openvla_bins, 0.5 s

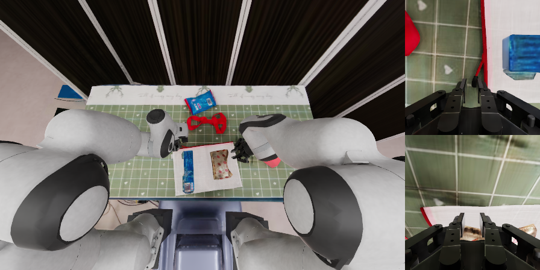R 173 104 853, -49 36 79, 10 93 -36, 24. L -133 47 870, 11 35 93, 9 93 -36, 16. Camera 855, 0 -37 -93

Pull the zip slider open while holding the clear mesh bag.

135 106 72 128 134 125 192 113 105 68 127 122 130 173
